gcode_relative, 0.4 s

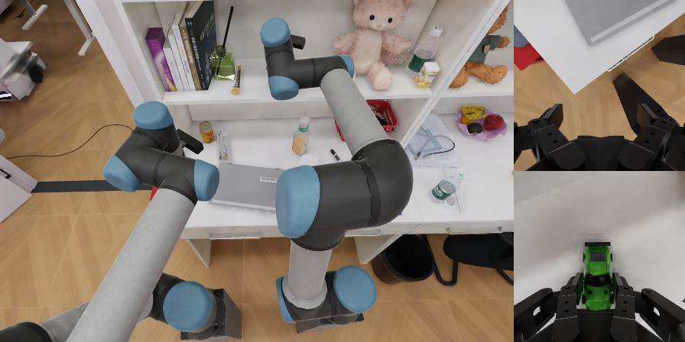R 681 -138 374, 43 -25 -86, -51 -86 0, 34. L 321 237 301, -3 3 -100, -66 -75 0, 85. Camera -105 31 993, 55 -3 -84, -9 -100 -2

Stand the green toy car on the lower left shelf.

T1 G91 G1 X0.3 Y-0.3 Z0.0 A0.0 B0.0 C0.0 S6.4
